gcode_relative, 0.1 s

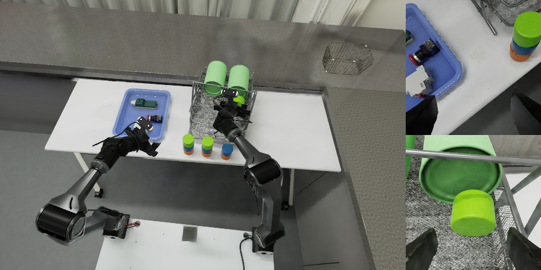R 514 -155 218, 80 -29 -52, -24 -96 17, 65. L 308 194 203, 59 -25 -77, -56 -81 -17, 74. Camera -142 -44 1011, 52 3 -85, 9 -100 2

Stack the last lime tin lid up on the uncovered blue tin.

T1 G91 G1 X8.3 Y-3.5 Z-5.3 A0.0 B0.0 C0.0 S66.4
T2 G91 G1 X0.0 Y0.0 Z0.0 A0.0 B0.0 C0.0 S73.9
